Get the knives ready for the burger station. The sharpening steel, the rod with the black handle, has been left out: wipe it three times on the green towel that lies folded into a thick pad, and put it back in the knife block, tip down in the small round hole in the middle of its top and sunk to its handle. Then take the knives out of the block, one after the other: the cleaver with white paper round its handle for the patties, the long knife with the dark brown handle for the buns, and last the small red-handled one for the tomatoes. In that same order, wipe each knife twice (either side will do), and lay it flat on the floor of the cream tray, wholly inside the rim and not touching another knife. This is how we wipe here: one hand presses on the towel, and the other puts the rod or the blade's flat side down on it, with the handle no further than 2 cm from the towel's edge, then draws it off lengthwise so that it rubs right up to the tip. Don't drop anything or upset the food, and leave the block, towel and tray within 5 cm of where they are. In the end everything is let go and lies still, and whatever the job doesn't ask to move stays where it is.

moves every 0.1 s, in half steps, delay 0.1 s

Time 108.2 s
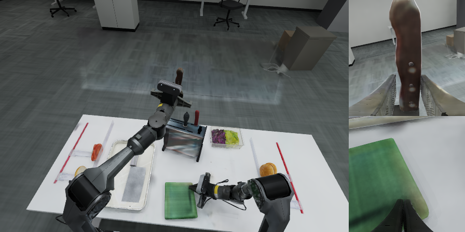C548 R526715324423557530536499593000 L506607390531497595595511470027

R505512492496500494500 L500496498
R505512492496500494500
R505512492496498494500
R503514492496498494500
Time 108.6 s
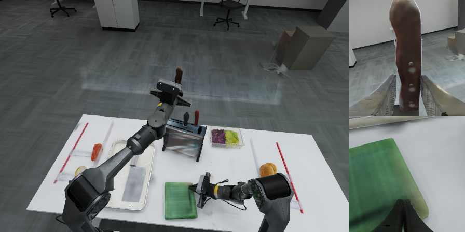C548 R526715324423557530536499593000 L506606390530497595595511470027

R505512492496500494500 L495500484500504494490
R505512492496500494500 L486496469499508488490
R505512492496500494500 L477506447493514478490
R505514492496498494500 L472518434488522475490
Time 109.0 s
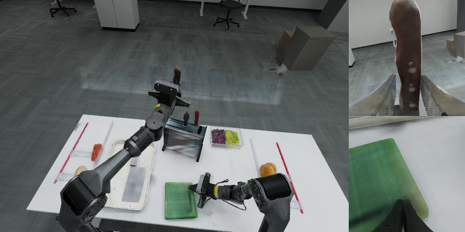C548 R526715324423557530536499593000 L504604385532495595595506468027

R503514492496498494500 L476548431478526475490
R503512492496498494500 L476570439472528476490
R505512492496500494500 L483602451459526481490
R505512492496500494500 L487624459449524485490
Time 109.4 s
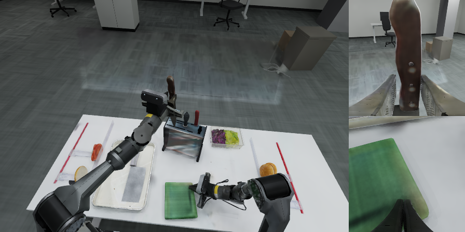C548 R526715324423557530536499593000 L501610375544499590589490456027

R505512492496498494500 L488644467439518490490
R505514492496498494500 L488656471433512492490
R505512492496500494500 L493642476437506494490
R505512492496500494500 L491614485448498499490
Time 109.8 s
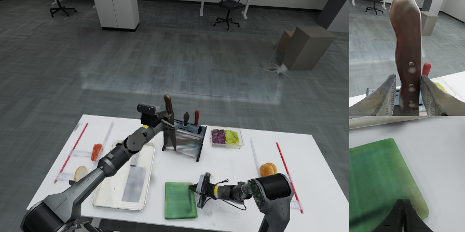C548 R526715324423557530536499593000 L499630368555522581583470453027

R505512492496500494500 L487618485444494506490
R505514492496498494500 L483634485436490508490
R503514492496498494500 L487654481429486511490
R503512492496498494500 L489662477427482511490
